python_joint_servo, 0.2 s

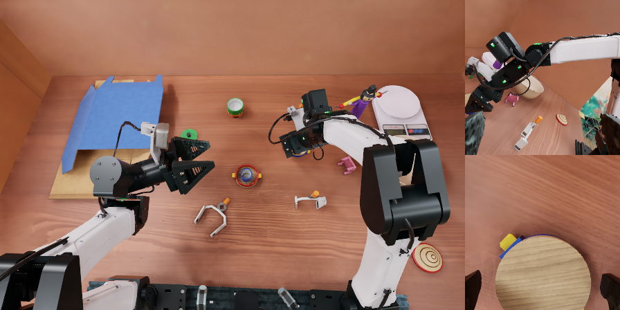R joints 11 121 80 -30 -4 -11, 449 -159 29, 30 12 -94, 37 -93 0, 92. L joints -1 81 24 70 72 -47, 287 91 269, 31 -95 7, -80 -22 55, 88. Camera 49 6 752, 44 5 -90, 3 -100 -4
right.servo_j([0.191, 2.120, 1.397, -0.527, -0.075, -0.192])
right.gripper.move(0.092)
left.servo_j([-0.009, 1.409, 0.426, 1.223, 1.248, -0.816])
left.gripper.move(0.088)

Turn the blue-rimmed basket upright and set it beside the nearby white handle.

right.servo_j([0.191, 2.135, 1.386, -0.497, -0.074, -0.195])
left.servo_j([-0.009, 1.408, 0.426, 1.223, 1.248, -0.816])
left.gripper.move(0.090)
